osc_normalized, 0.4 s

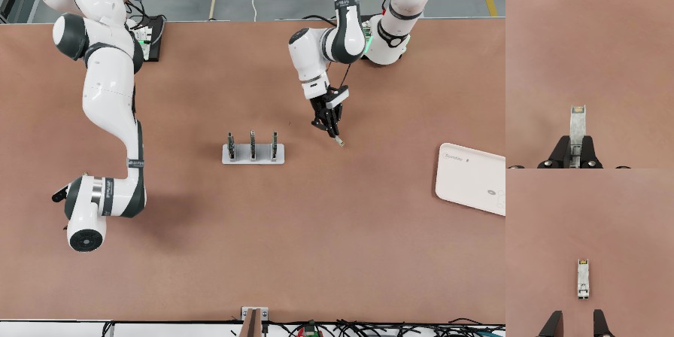R 599 -545 71, -55 -45 -70, -64 77 0, 28. L 394 286 80, 58 41 -71, 64 -76 8, 13. Camera 862 25 1042, -33 -2 -94, 0 100 -2

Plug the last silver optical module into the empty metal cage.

[0.000, 0.000, 0.000, 0.000, 0.000, 0.000, 0.36, 0.081, -0.187, 0.266, -0.436, 0.096, 0.083, 1.00]
